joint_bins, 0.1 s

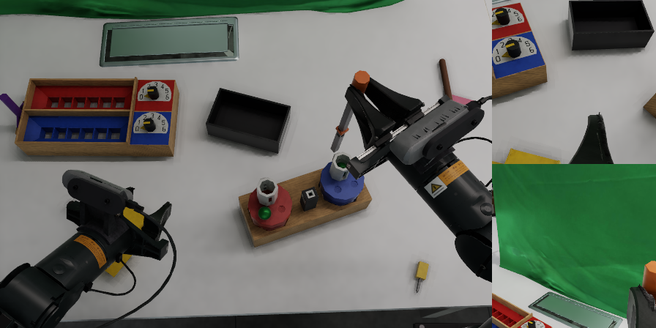R joints 30 53 -38 4 -14 -4, 284 -116 364, 84 54 3, 54 -84 -1, 17. L joints -33 43 -32 9 32 -16, 210 173 210, 68 -38 -63, -44 -89 6, 56. Camera -13 15 858, 39 2 -92, -4 -100 -4

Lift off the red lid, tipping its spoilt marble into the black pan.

128 129 134 125 122 132 7 114 151 109 132 138 116 143
